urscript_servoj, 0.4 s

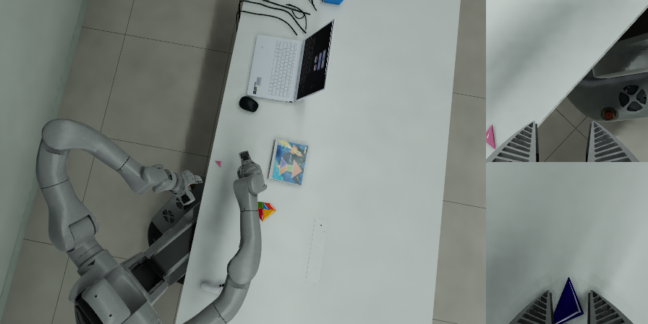R joints 10 -4 -94 -56 52 -61 33, 578 84 20, 9 25 -96, 93 -36 0, 36. L joints -62 57 150 -148 -52 50 -15, 349 169 84, 17 -13 -98, -97 16 -19, 52. Camera 456 -37 1477, 9 10 -99, 76 -65 0
servoj([0.1788, -0.0752, -1.6470, -0.9825, 0.9141, -1.0612, 0.5770]) # right
rq_move(179) # right
servoj([-1.0864, 1.0017, 2.6262, -2.5883, -0.9053, 0.8659, -0.2578]) # left
rq_move(144) # left

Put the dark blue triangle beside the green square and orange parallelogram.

servoj([0.1737, -0.0743, -1.6408, -0.9827, 0.9203, -1.0691, 0.5634]) # right
rq_move(192) # right
rq_move(141) # left
